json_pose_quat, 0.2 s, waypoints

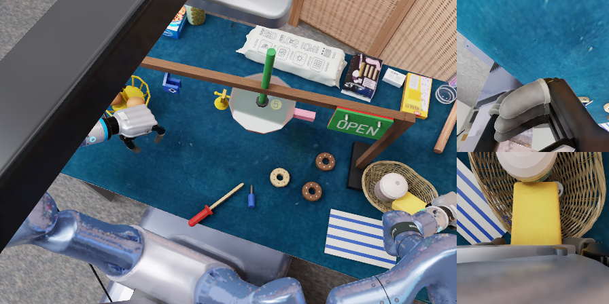R 384 -571 87, -6 15 -99, 79 -60 -14, 76, tips -23 59 137, -29 153 136, -29 83 76, -47 87 73, -63 88 64. L 283 214 143, -34 -32 -89, 80 -59 -9, 43, tips 33 78 135, 38 139 133, 36 85 76, 53 87 71, 70 91 66. Camera 21 -129 1083, 32 13 -94, 36 -93 0
{"right": {"position": [0.384, -0.571, 0.087], "rotation": [0.081, -0.895, -0.438, -0.007], "gripper": 0.076, "thumb": [-0.023, 0.059, 0.137], "index": [-0.029, 0.153, 0.136], "middle": [-0.029, 0.083, 0.076], "ring": [-0.047, 0.087, 0.073], "little": [-0.063, 0.088, 0.064]}, "left": {"position": [0.283, 0.214, 0.143], "rotation": [0.066, 0.863, 0.446, -0.229], "gripper": 0.043, "thumb": [0.033, 0.078, 0.135], "index": [0.038, 0.139, 0.133], "middle": [0.036, 0.085, 0.076], "ring": [0.053, 0.087, 0.071], "little": [0.070, 0.091, 0.066]}}

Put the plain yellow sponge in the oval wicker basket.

{"right": {"position": [0.384, -0.571, 0.085], "rotation": [0.081, -0.896, -0.436, -0.010], "gripper": 0.015, "thumb": [-0.023, 0.068, 0.136], "index": [-0.029, 0.143, 0.136]}, "left": {"rotation": [0.066, 0.863, 0.446, -0.230], "gripper": 0.047, "index": [0.038, 0.138, 0.133]}}
